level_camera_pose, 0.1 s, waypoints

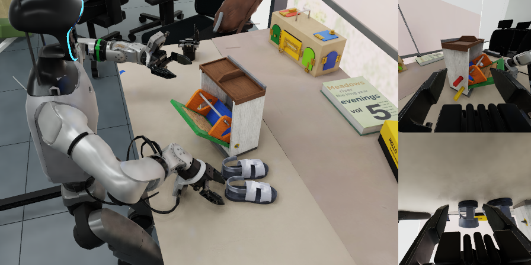R 60 748 610, 69 73 -4, 6 0 100, 64. L -51 585 933, 85 -2 -53, -53 0 -85, 79. Camera 767, 0 67 75, 100 0 0
R515687402569573496506500600064 L487646483585498447447500415079

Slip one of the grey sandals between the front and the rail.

R517688402569573496506500600064 L487646483585499447447500415080
